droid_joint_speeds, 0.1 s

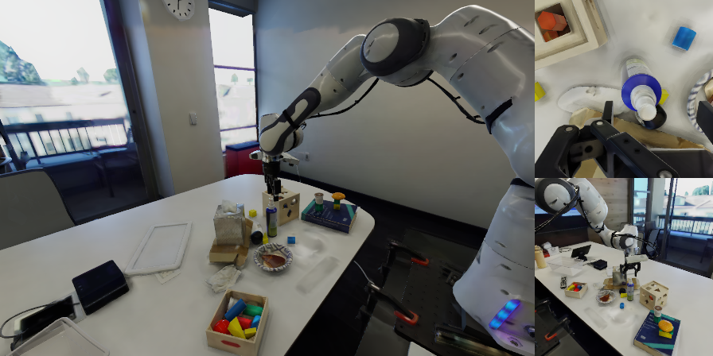R joints -21 48 12 -89 -15 134 -60, 681 -130 201, -3 -3 -100, -84 54 1, 76. Camera 159 533 617, 60 -72 -36, -77 -63 -2

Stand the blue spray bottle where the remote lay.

[0.02, 0.01, -0.01, 0.03, -0.02, -0.03, -0.01, 0.13]
